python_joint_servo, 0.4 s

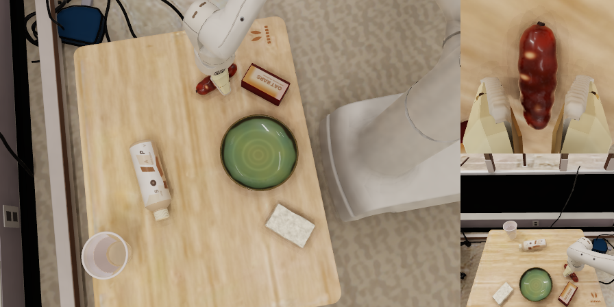R joints -30 48 55 94 -49 64 -164, 464 -236 30, 0 0 -100, 44 -90 0, 80. Camera 503 197 1048, -4 -21 -98, -98 18 0
arm.servo_j([-0.524, 0.833, 0.962, 1.638, -0.848, 1.110, -2.861])
arm.gripper.move(0.080)

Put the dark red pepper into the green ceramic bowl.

arm.servo_j([-0.516, 0.859, 0.952, 1.640, -0.872, 1.094, -2.847])
arm.gripper.move(0.038)
